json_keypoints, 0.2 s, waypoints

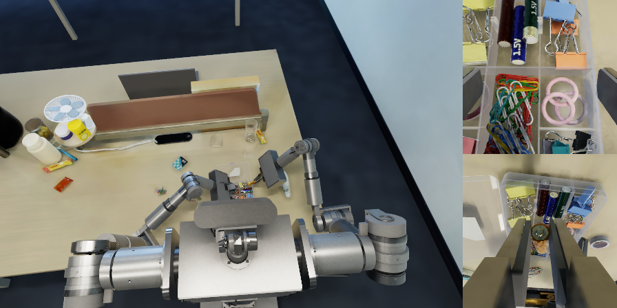R 406 -121 80, -5 54 -84, -98 -17 -4, 10. L 371 -22 29, 4 -65 -76, -100 -6 0, 65. Camera -118 10 1237, 51 -2 -86, -6 -100 -2
{"right": {"points": [412.4, -184.9, 181.1, 420.5, -118.2, 80.6, 391.3, -123.2, 79.3]}, "left": {"points": [365.7, 56.1, 119.8, 328.7, -24.5, 28.6, 413.2, -19.2, 28.9]}}

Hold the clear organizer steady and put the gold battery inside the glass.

{"right": {"points": [442.7, -177.1, 218.4, 449.8, -117.4, 113.8, 425.8, -127.0, 109.9]}, "left": {"points": [365.6, 56.1, 119.8, 330.4, -24.5, 28.6, 411.5, -19.3, 28.9]}}
